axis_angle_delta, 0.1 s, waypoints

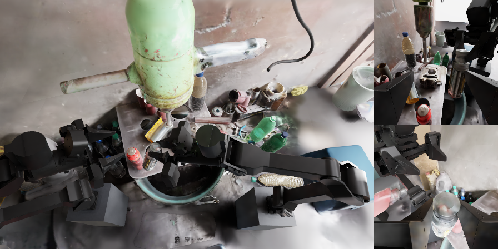R 97 86 294, 16 95 -27, 96 -22 -18, 25. L 102 190 316, 49 -82 -30, -85 -52 2, 72. Camera -126 1 835, 50 -1 -87, 2 -100 2

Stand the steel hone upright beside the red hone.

right position: 0.0 -0.1 0.0; rotation: 0.92 -0.38 0.11 0.9; gripper: 0.0
left position: 1.3 2.3 3.1; rotation: 0.67 0.38 0.64 10.2
